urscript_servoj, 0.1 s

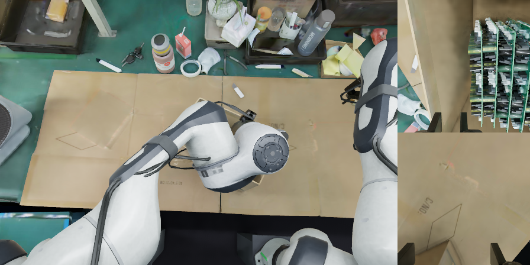R joints 103 22 -129 -119 20 99 21, 456 -442 362, -4 6 -100, -81 -58 0, 77. L joints -15 -8 -35 -126 21 129 52, 404 -97 315, 39 6 -92, -83 44 -33, 22. Camera 164 7 1073, 28 1 -96, 4 -100 0
servoj([1.7895, 0.3870, -2.2463, -2.0758, 0.3463, 1.7355, 0.3689]) # right
rq_move(31) # right
servoj([-0.2701, -0.1361, -0.6177, -2.1951, 0.3680, 2.2573, 0.9117]) # left
rq_move(190) # left

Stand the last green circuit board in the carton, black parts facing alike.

rq_move(29) # right
servoj([-0.2773, -0.1577, -0.6146, -2.1964, 0.3384, 2.2351, 0.9375]) # left
rq_move(191) # left
